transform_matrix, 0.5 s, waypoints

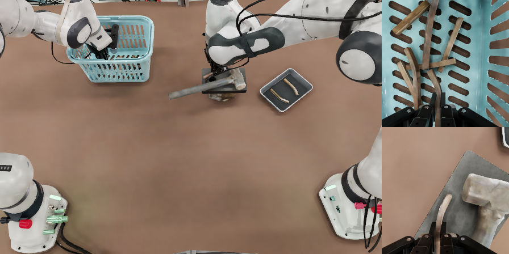R 479 -106 105, 1 0 -100, -87 -49 -1, 9. L 583 345 39, 0 -5 -100, -100 2 0, 9. Camera -245 9 1071, 45 -1 -89, -4 -100 -1
right matrix: 0.486 -0.874 0.009 0.479 -0.874 -0.486 -0.002 -0.106 0.006 -0.007 -1.000 0.105; gripper: 0.009
left matrix: -0.023 -1.000 -0.003 0.583 -0.999 0.023 -0.048 0.345 0.048 0.002 -0.999 0.039; gripper: 0.009

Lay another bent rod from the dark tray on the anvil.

right matrix: 0.484 -0.875 0.006 0.479 -0.875 -0.484 0.002 -0.104 0.001 -0.007 -1.000 0.105; gripper: 0.000
left matrix: -0.024 -1.000 -0.001 0.582 -0.998 0.024 -0.049 0.345 0.049 0.000 -0.999 0.042; gripper: 0.000
